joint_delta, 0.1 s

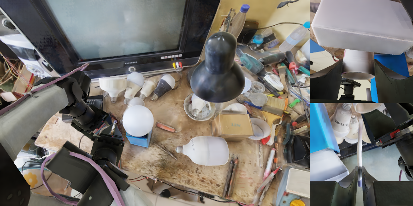R joints 70 104 83 -36 30 -114, 261 163 168, 63 27 -73, -4 95 32, 6. L joints 11 101 69 -64 9 -57, 268 223 57, -9 -17 -98, 93 -37 -2, 49. Camera 145 10 628, 44 9 -89, 20 -98 0

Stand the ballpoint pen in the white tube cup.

R501505508503489498495 L500500500500500500492
